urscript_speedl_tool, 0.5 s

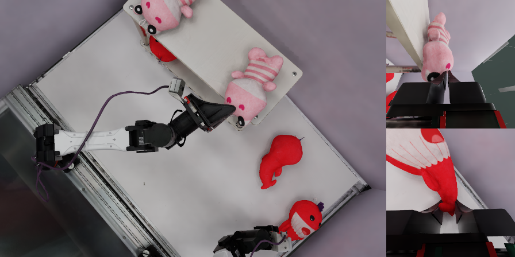R 291 1161 -328, 85 51 -9, 3 -23 -97, 27. L 90 783 102, 80 -12 59, -22 -97 9, 5. Camera 1191, 0 100 6, 100 0 0

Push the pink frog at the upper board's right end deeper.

speedl(in_tool([0.000, 0.000, 0.000, 0.00, 0.00, 0.00]), a=5) # right
rq_move(255) # right
speedl(in_tool([0.001, -0.001, 0.000, 0.00, 0.00, 0.01]), a=5) # left
rq_move(241) # left
